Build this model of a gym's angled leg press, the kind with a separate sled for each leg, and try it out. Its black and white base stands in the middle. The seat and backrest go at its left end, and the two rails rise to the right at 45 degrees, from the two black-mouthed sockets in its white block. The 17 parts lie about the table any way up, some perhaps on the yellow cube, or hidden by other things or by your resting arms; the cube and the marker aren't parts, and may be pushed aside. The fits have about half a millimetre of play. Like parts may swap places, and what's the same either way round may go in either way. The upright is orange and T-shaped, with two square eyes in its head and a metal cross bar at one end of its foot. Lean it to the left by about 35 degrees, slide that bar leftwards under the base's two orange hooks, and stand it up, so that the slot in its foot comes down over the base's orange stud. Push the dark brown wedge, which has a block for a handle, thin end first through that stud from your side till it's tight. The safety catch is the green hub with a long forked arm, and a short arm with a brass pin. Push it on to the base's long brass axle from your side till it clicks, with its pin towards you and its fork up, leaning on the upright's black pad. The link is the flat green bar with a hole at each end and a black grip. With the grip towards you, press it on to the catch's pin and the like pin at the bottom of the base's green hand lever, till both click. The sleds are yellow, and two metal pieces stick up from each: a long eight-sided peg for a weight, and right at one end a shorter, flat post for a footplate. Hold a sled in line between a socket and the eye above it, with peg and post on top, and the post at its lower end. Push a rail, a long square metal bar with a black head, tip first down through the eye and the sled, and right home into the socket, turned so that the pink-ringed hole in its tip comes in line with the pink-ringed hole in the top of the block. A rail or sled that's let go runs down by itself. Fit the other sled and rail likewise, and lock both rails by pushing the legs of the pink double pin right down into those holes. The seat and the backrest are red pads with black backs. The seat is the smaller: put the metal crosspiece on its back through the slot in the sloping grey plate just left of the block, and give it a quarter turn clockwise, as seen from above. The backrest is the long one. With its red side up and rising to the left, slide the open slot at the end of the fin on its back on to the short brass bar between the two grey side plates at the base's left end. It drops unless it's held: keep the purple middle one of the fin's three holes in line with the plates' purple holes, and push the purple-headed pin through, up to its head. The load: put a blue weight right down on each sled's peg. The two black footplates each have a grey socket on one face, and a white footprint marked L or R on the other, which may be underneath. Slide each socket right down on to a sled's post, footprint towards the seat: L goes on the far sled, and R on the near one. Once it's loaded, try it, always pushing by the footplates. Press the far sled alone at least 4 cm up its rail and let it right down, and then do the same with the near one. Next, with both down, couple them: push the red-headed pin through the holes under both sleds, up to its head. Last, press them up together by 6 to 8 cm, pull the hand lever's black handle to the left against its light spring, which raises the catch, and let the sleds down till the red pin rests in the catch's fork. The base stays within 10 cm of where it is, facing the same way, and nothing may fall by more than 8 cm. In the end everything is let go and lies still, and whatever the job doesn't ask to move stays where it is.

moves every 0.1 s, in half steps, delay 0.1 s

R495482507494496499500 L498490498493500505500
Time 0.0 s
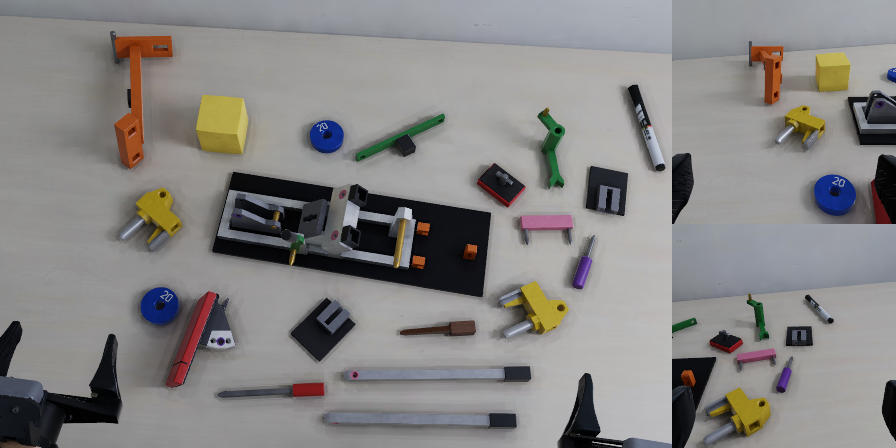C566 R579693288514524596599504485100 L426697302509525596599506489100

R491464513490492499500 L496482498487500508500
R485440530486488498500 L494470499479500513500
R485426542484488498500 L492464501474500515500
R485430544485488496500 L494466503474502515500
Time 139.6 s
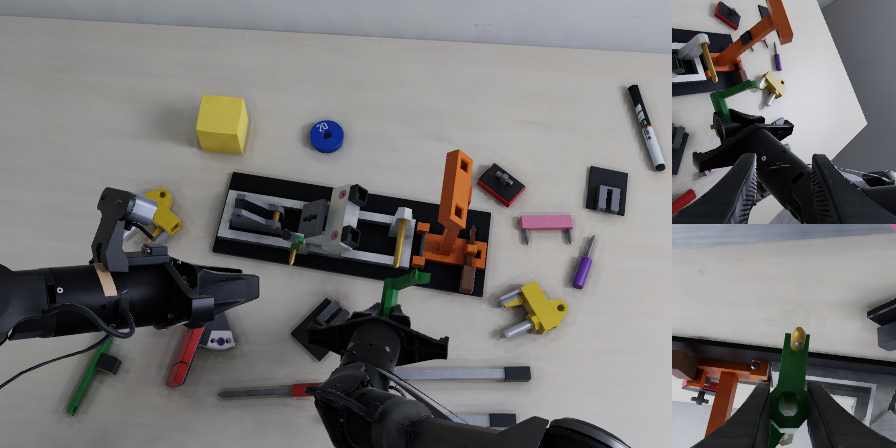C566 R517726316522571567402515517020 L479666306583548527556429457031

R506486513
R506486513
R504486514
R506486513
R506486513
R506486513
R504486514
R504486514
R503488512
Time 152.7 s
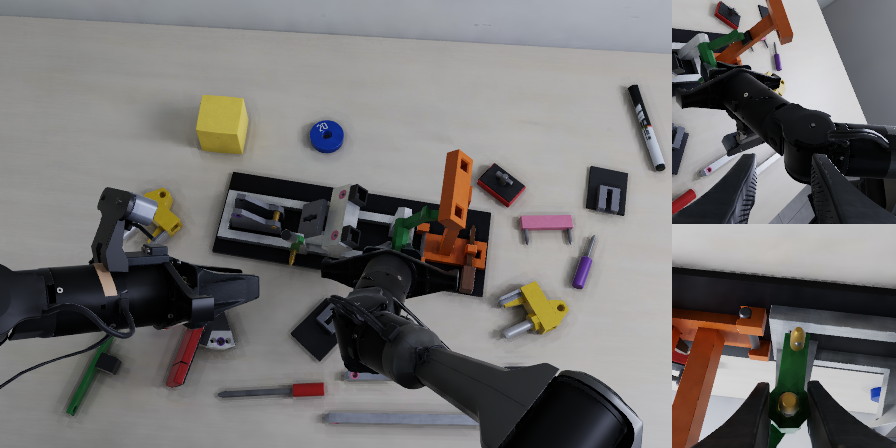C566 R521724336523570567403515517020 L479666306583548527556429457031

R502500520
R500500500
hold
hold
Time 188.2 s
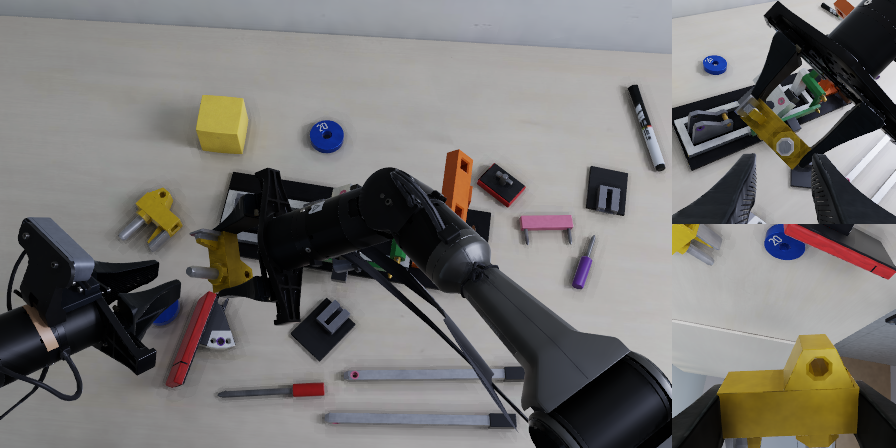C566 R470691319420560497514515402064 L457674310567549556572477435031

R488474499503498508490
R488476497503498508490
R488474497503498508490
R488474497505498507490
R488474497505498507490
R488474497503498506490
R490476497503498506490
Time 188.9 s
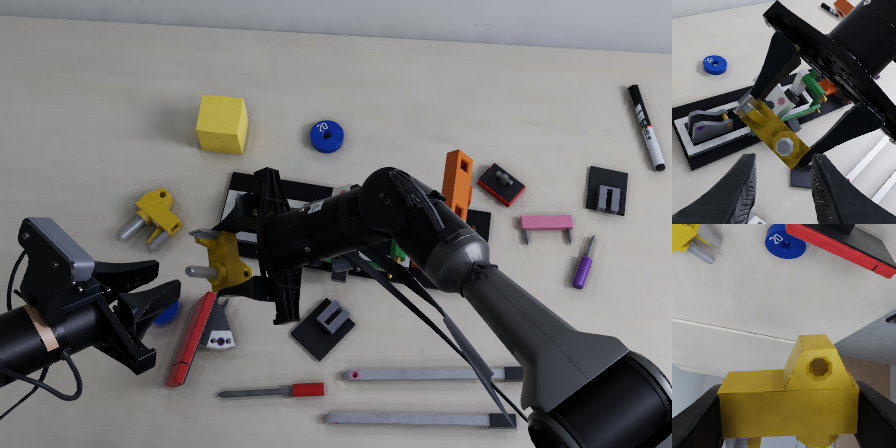C566 R470691320420560497514515402064 L457674310567549556572477435031

R490476497503498508490
R490476499503498506490
R490476497503498506490
R490476497503498506490
R490478497503500506490
R490476497503500506490
R490476497503500506490
R490478497503498506490
R490478497503498506490
R490478497503498506490
R490478497503498506490
R490476497503498506490
R490476497503498506490
R490476497503500506490
R490478497503500506490 L511514509502500496500
R490478497503498506490 L520526516501500494500
R490478497503498506490 L518522514
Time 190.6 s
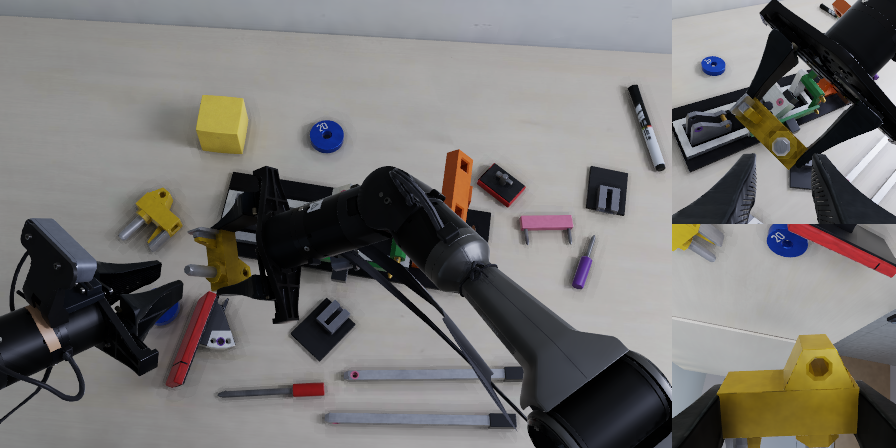C566 R469691320420560498514515402064 L459675310568547556571477434031

R492478497503498506490 L516522516500500496500
R490478497503498506490 L516522518497500494500
R490478497503498506490 L514522516
R490478497503498506490 L512518517
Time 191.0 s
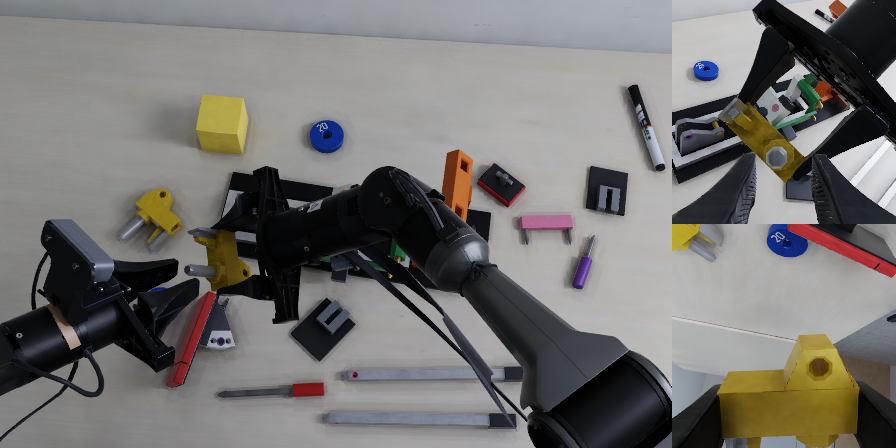C566 R469691320420560498515515402064 L462678312569545556570475433031

R490476497503500506490 L512514515
R490476497503500506490 L512512515
R492480497503500506490 L512512513
R492480497501498506490 L512514513
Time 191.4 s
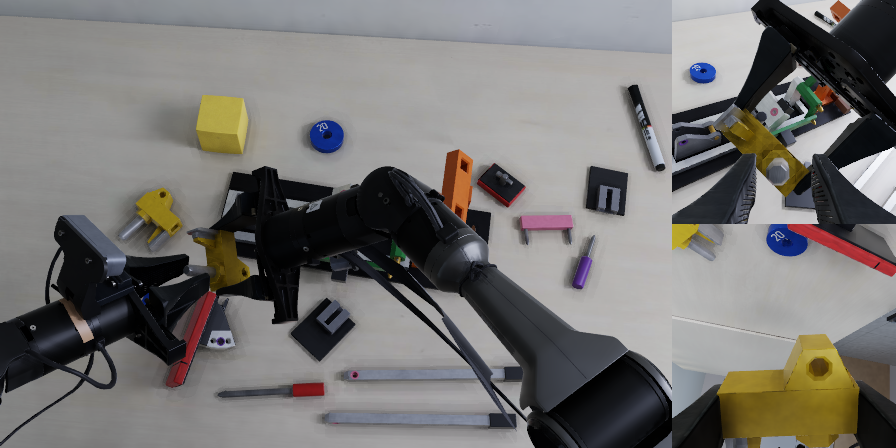C566 R469690320420560497515516402064 L464679314570544556570475433031

R494480499 L512514513
R494480499 L509512511
R492480499 L505508507
R492482497 L500506504
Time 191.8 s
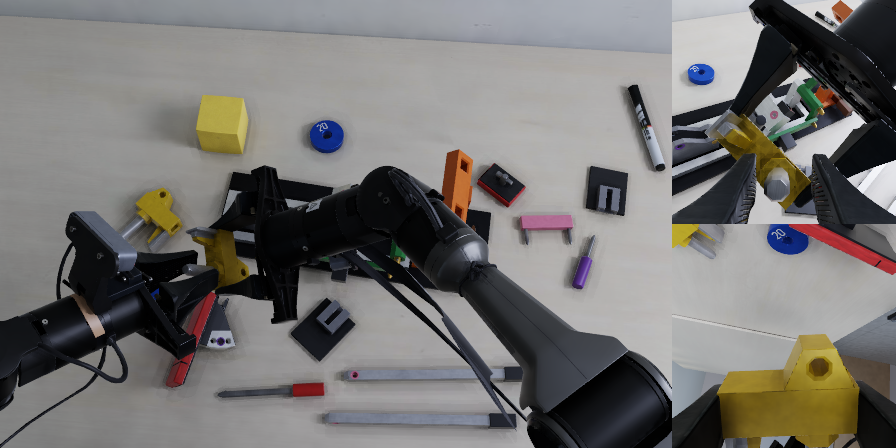C566 R469690320420559498515516402064 L466680315570544557570474434031

R492482497 L500506502498500500468
R492484497 L500506502498500500468
R491484495 L500506502498500500483
R492482497 L502504500498502500490
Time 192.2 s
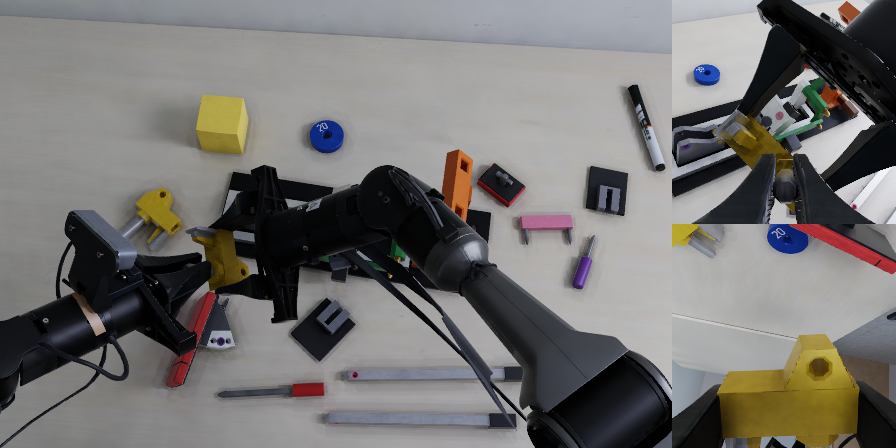C566 R469690320420559497515516402064 L465681316568544558571475435011

R492484497 L504504500498502500489
R494484499 L504504500498502500489
R494484499 L504504500
R492484499 L502504500
R492484497 L502504500
R492482497 L502504500
R492482497 L502504500
R494484499 L502502500
R494482499 L502502500
R494482499 L502502500
R492482497
R492482497
R492482497
R492482497
R492482497
R494482499
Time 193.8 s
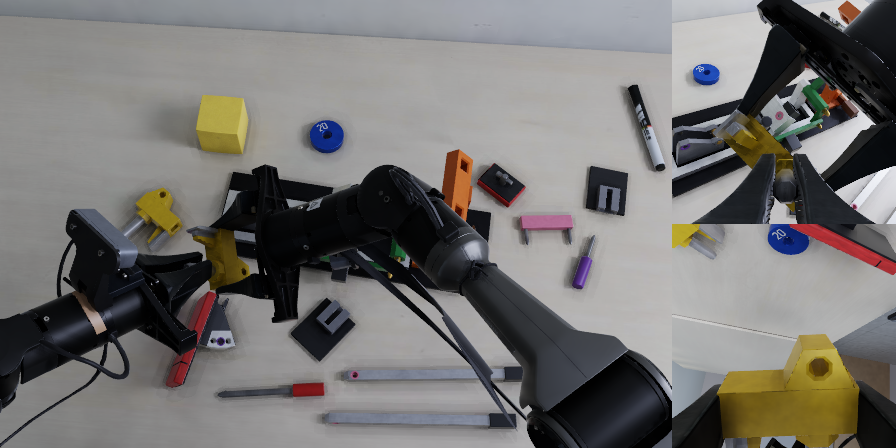C566 R469690320420559497515516402064 L465681316569545558571475434011

R494484499
R494484499
R494486499
R494486499
R494486499
R494484499
R494486499
R496486498
R496486496 L502502498
R496486496
R496486496
R496486496502500504514
R496486496502500504513
R496488498502500504511
R500496498
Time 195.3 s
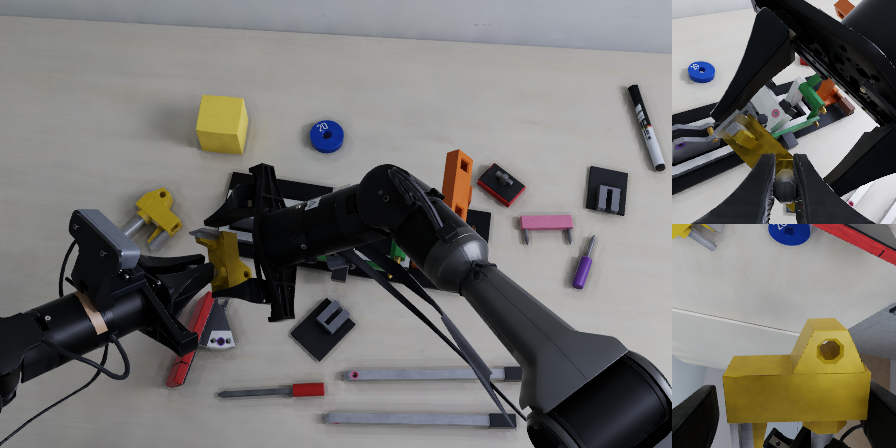C566 R468688320418557497514516402075 L466681315570545556570474433012

R504502502 L496496504
R506504501 L495498505
R525498503502500496500 L495498507
R545488505501500494500 L495500507
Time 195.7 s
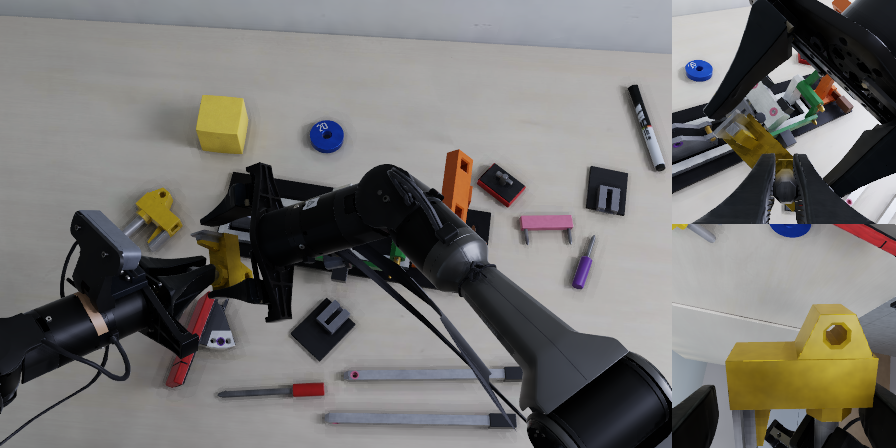C566 R467687319418556497514516402075 L466682315570545555570474433012

R566486498499500492500 L495498507
R584490498497502488500 L496498504
R593510483492504487500 L496498504
R593528465488504485500 L496498504
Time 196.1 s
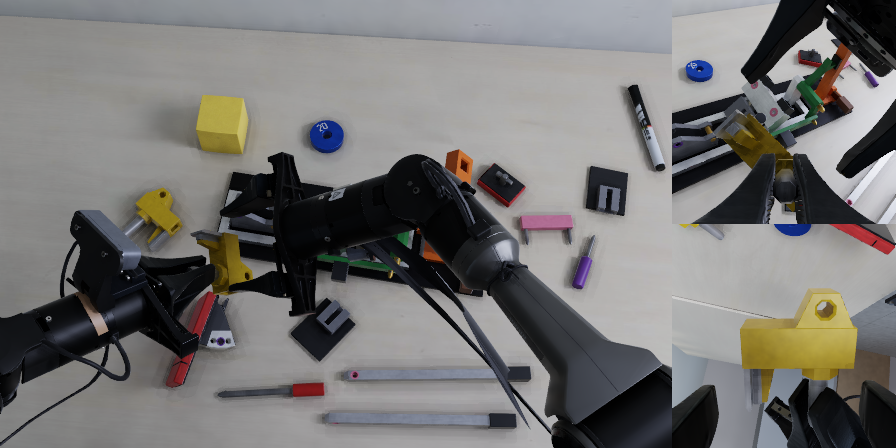C566 R475682319418557498514518403075 L466682315570545555570474433012

R583538456486502486500 L495498505
R581542452486502486461 L495498507
R581544450488502485461 L495500507
R583544450488502485475 L495500507
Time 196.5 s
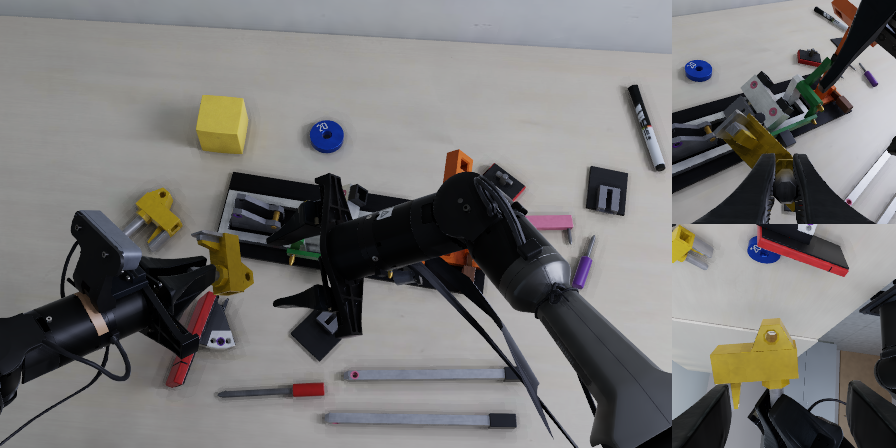C566 R487684313420560497512510401052 L466682315570545555570474433012

R585548452490502485494 L495498507
R587552455492502485500 L495498507
R586556460492502487500 L495498507
R586560464492502487500 L495498507
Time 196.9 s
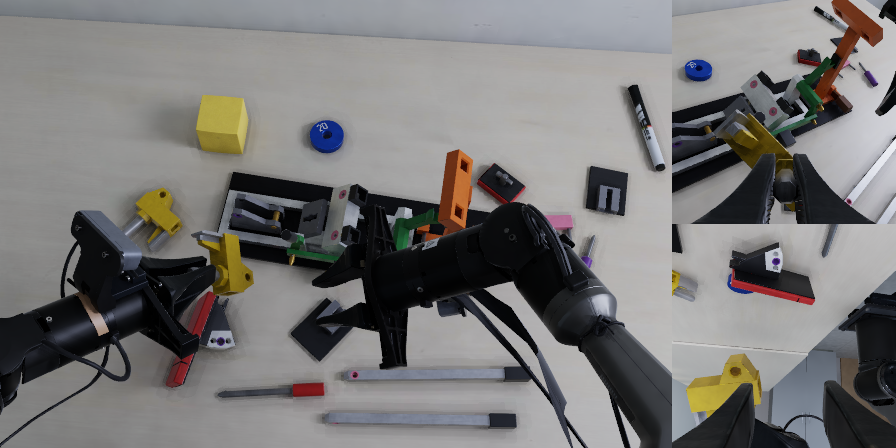C566 R499688306423563496510506401037 L466682315570545555570474433012

R589562467492502487500 L495498507
R587560468492502485500 L495496507
R587562470494502485500 L495498505
R587562468494500487500 L496498504
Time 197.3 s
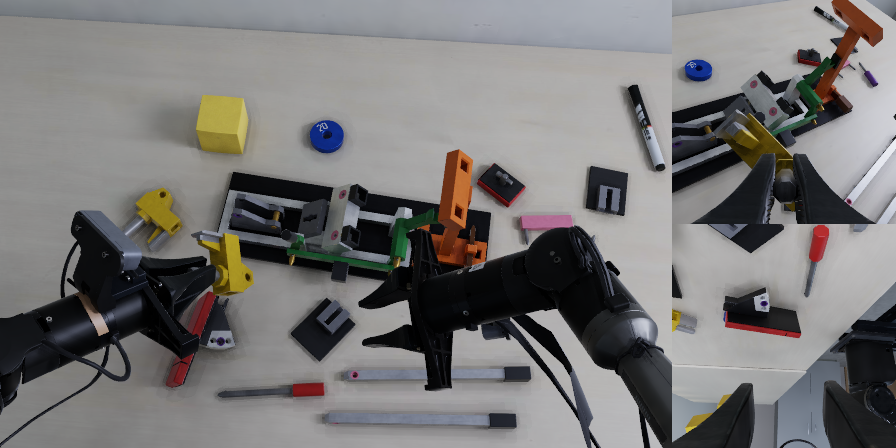C566 R511695303425566497507503400037 L466682315570545555570474433012

R585564468494500487500 L498498504
R582564464495498489500 L498498502
R582566460493496489500 L498498502
R580564458493496491500 L496498504
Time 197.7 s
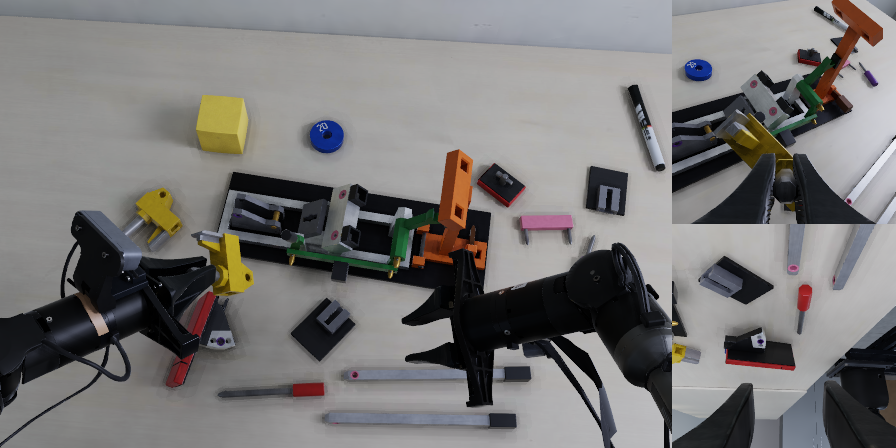C566 R523703300428569498505502400037 L466682315570545555570474433012

R577566457493496493500 L496498504
R575568457493496495500 L496498504
R573568455493494495500 L498498504
R573568455491496495500 L498498502
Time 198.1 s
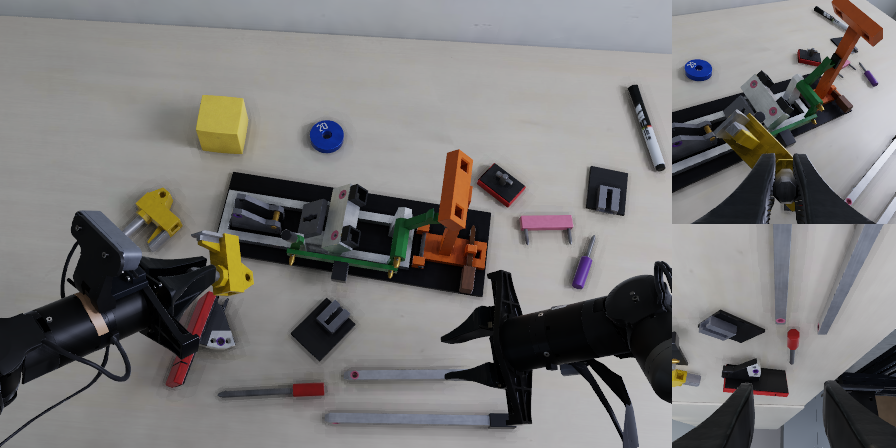C566 R535711297430571500504503400037 L466682315570545555570474433012

R575568453492498497500 L498498502
R569564454490500497500 L496498504
R565560452490500499500 L496498504
R557554455490500499500 L498498504
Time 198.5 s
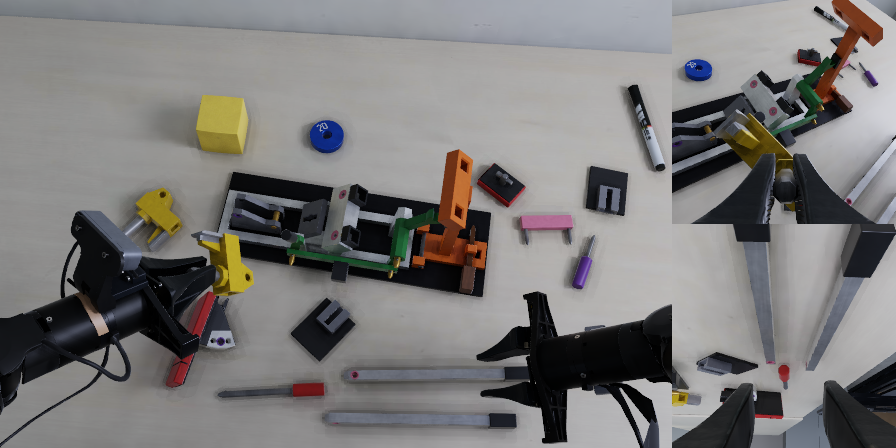C566 R546719294430571501502503400037 L466682315570545555570474433012

R549548456492500499500 L498498502
R532536460492500499500 L496498504
R523532459492500501500 L496498504
R519530459490498503500 L498498504
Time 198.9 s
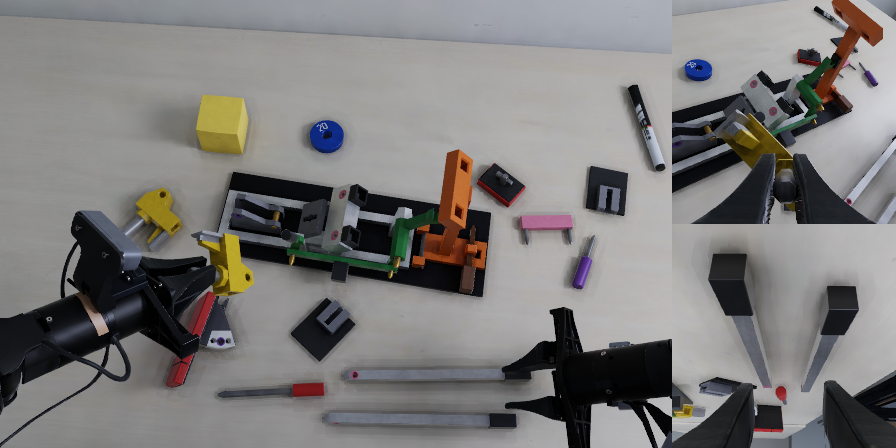C566 R554723292430571503500504400037 L466682315570545555570474433012

R519528457490498503500 L498498502
R515526460490498501500 L498498502
R511524460490498501500 L496498504
R509522461490498503500 L496498504
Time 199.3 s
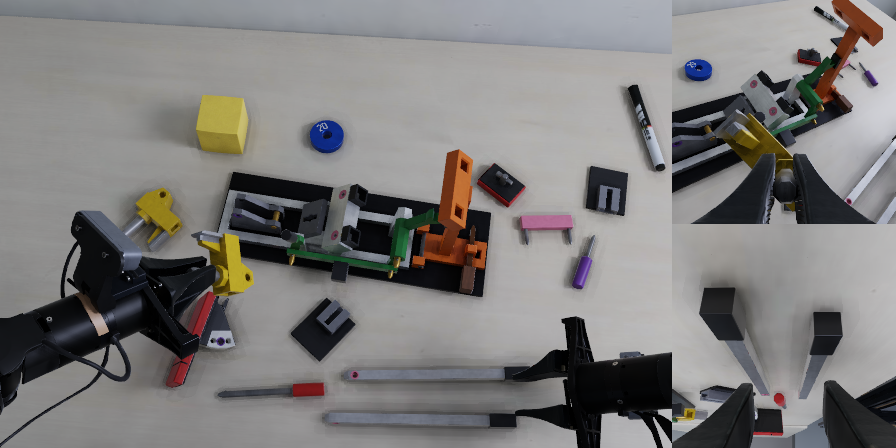C566 R557726290430571504498504400037 L466682315570545555570474433012

R507522459490498503500 L498498504
R507520459490498503500 L498498502
R504518463490496503500 L496498504
R498514466490496503500 L496498504
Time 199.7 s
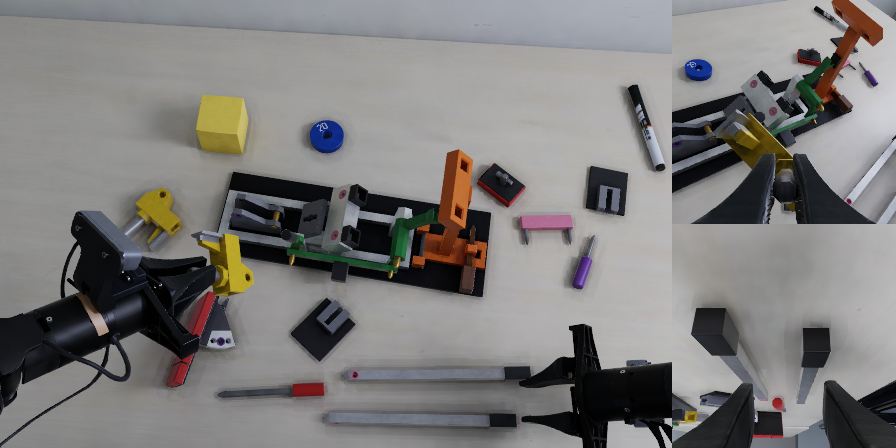C566 R559727288429571505497504400037 L466682315570545555570474433012

R496512468490496503500 L498498502
R494512470490496503500 L498498502
R494510470490496503500 L498498504
R494510468490496503500 L496498504
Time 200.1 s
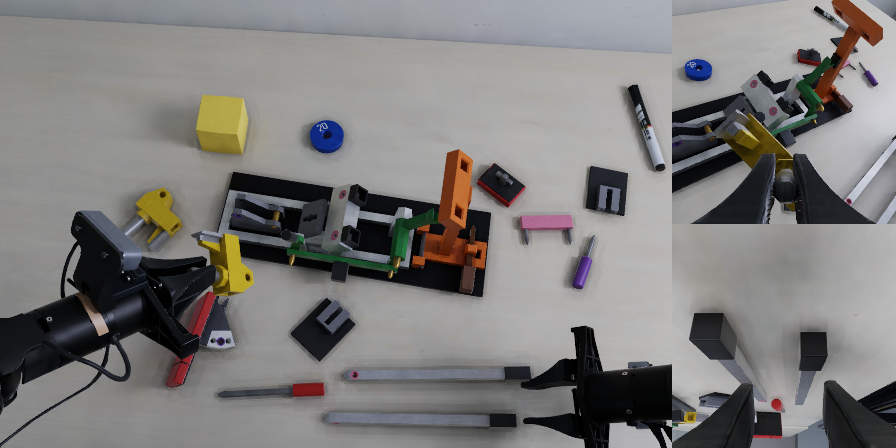C566 R559728288429570505497504400037 L466682315570545555570474433012

R494510470490496501500 L496498504
R494510470490496501500 L498498504
R494510470490496503500 L498498504
R494510470490496503500 L498498504
R494510470490496503500 L496496502
R494510470490496503500 L496496502
R494510470490496503500 L498498504
R495508474492496501500 L498498504
R496504482 L496498504
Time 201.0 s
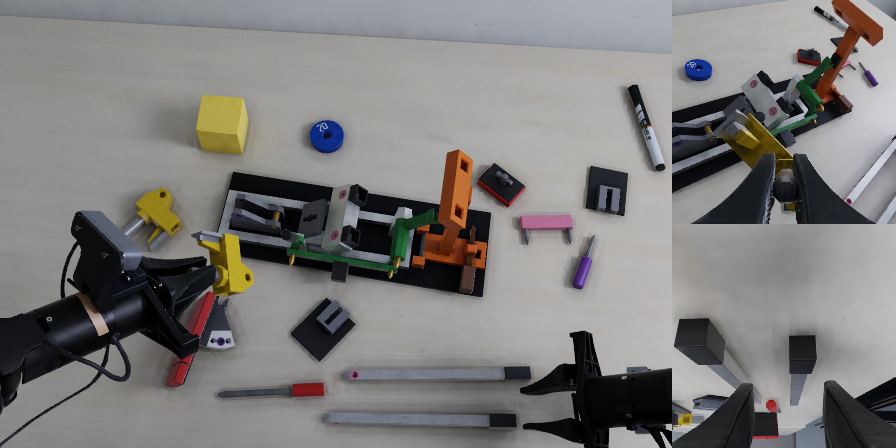C566 R559729286429570502498501400037 L466682315570545555570474433012

R497502492 L496498504
R498500496 L498498504
L498498504
L498498504
L496496504
L496496502
L498498502
L498498504
L496498504
L496498504
R490510499 L498498504
R480520500 L498498504
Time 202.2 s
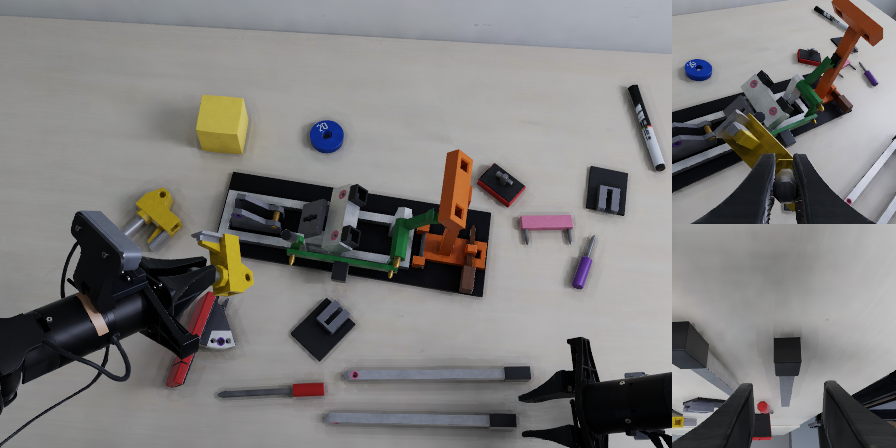C566 R559729284429570500499499400037 L466682315570545555570474433012

R480520502 L496498504
R480520504 L496496504
R483518506 L498496502
R486514504 L498498502
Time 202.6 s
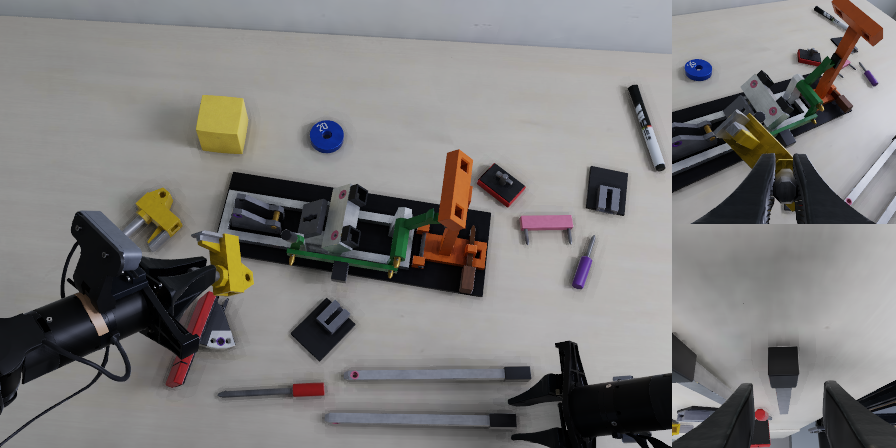C566 R556732284429570500499498400037 L466682315570545555570474433012

R486512504 L498498504
R486512504 L496498504
R486514504 L496498504
R489514505 L498498504
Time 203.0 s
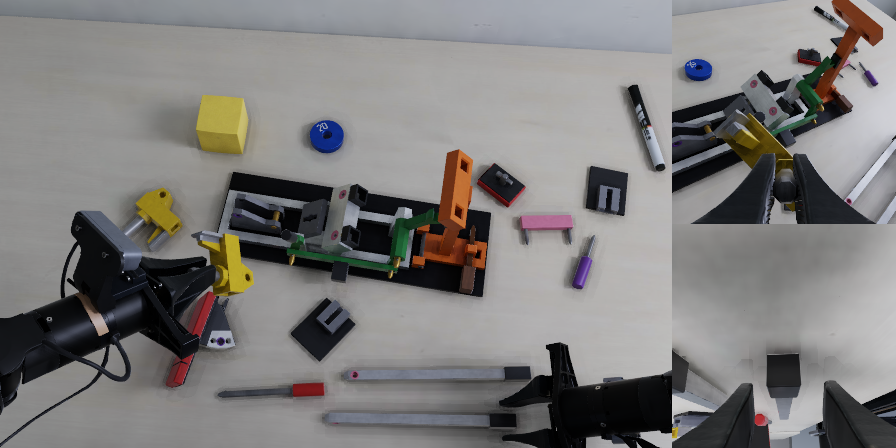C566 R554734284429570500499499400037 L466682315570545555570474433012

R488514503 L498498504
R488514503 L498498504
R490510503 L496496504
R494506503 L496496502
